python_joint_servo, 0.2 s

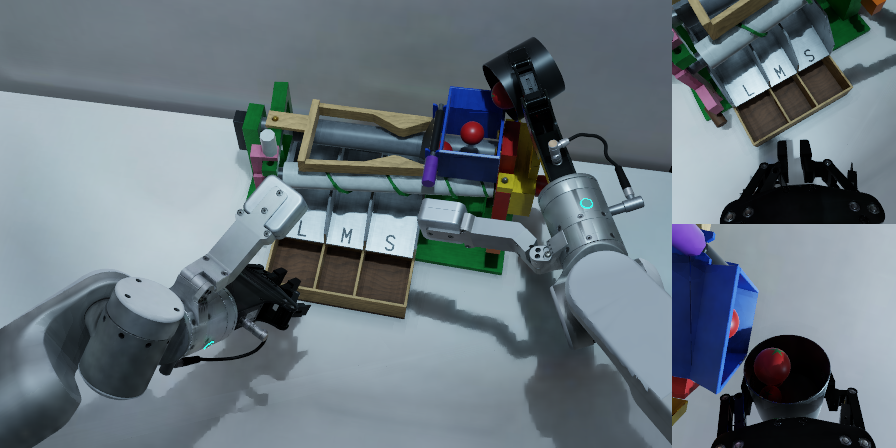R joints 74 34 -87 -72 -26 21 2, 728 -110 254, 94 32 -9, -2 32 95, 60. L joints -53 45 58 -104 -88 51 31, 534 108 127, 61 -34 -72, -49 -87 0, 11. Camera 103 -15 1043, 48 8 -87, 15 -99 0
right.servo_j([1.299, 0.592, -1.511, -1.265, -0.455, 0.358, 0.029])
right.gripper.move(0.060)
left.servo_j([-0.927, 0.789, 1.005, -1.815, -1.527, 0.883, 0.538])
left.gripper.move(0.011)

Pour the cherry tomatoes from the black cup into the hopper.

right.servo_j([1.309, 0.585, -1.547, -1.272, -0.520, 0.398, 0.021])
right.gripper.move(0.019)
